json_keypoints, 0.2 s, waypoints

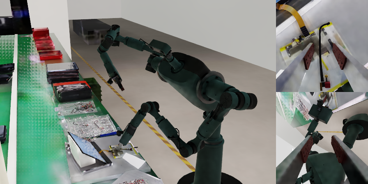R 572 -196 320, -13 77 -63, -51 -59 -62, 34. L 654 -44 43, 40 -31 -86, -62 -78 0, 34. Base. Camera 1196 1273 875, -42 -84 -34, -90 44 0
{"right": {"points": [587.6, -288.5, 395.7, 586.1, -180.5, 336.9, 558.6, -212.3, 303.6]}, "left": {"points": [605.7, -5.7, 146.0, 637.3, -64.6, 42.8, 670.7, -22.4, 42.9]}, "base": [0.0, 0.0, 0.000]}

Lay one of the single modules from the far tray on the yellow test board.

{"right": {"points": [587.5, -288.4, 395.4, 586.0, -180.2, 336.8, 558.4, -212.3, 303.3]}, "left": {"points": [605.7, -5.7, 146.0, 637.4, -64.4, 42.7, 670.6, -22.4, 42.9]}}
